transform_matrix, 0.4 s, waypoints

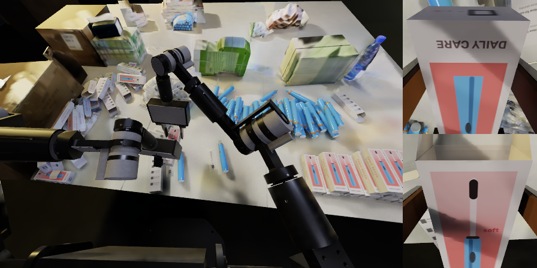R 544 -30 134, -20 3 -98, -15 -99 0, 62. L 448 -15 136, 20 -3 -98, 15 99 0, 49. Base. Head 0 46. Camera 208 -177 686, 52 5 -85, 2 -100 -5
right matrix: 0.967 -0.153 -0.202 0.544 -0.149 -0.988 0.032 -0.030 -0.205 -0.001 -0.979 0.134; gripper: 0.062
left matrix: -0.968 0.149 0.204 0.448 0.145 0.989 -0.035 -0.015 -0.207 -0.004 -0.978 0.136; gripper: 0.049
base: 0.000 0.000 0.000
head: -0.001 0.798

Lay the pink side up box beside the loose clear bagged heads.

right matrix: 0.967 -0.152 -0.202 0.544 -0.149 -0.988 0.032 -0.030 -0.205 -0.001 -0.979 0.134; gripper: 0.052
left matrix: -0.968 0.149 0.204 0.448 0.145 0.989 -0.033 -0.015 -0.207 -0.002 -0.978 0.136; gripper: 0.047
base: 0.000 0.000 -0.001
